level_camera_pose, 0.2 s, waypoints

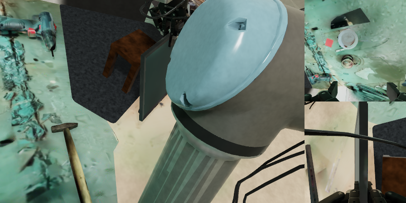R 218 462 644, 25 95 -17, -80 31 52, 15. L -436 286 270, -10 87 48, -97 3 -26, 88. Camera 708, 26 73 63, 94 -34 0
R555615411525595483420531552015 L391571318490587548403503474088

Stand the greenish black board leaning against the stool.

R554616412526595483420531552000
